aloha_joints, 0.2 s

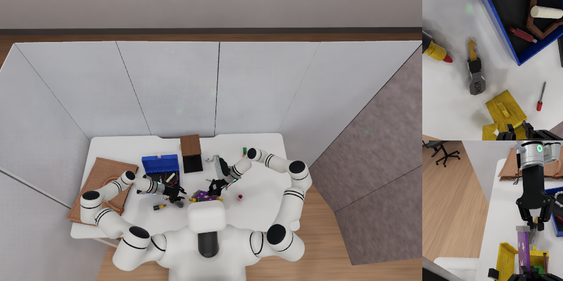R joints 69 76 17 68 -31 55 -79, 270 -11 185, -27 62 -73, 96 14 -24, 4. L joints -39 -72 -26 -69 34 -47 -40, 288 121 107, -3 -72 -70, 85 -38 36, 22. Camera -106 12 1395, 49 -3 -87, -3 -100 2
[-0.682, -1.256, -0.460, -1.201, 0.602, -0.827, -0.706, 0.35, 1.199, 1.332, 0.304, 1.189, -0.544, 0.962, -1.370, 0.07]

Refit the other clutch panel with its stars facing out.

[-0.636, -1.287, -0.546, -1.179, 0.692, -0.879, -0.324, 0.35, 1.358, 1.308, 0.216, 1.298, -0.617, 0.863, -1.189, 0.00]
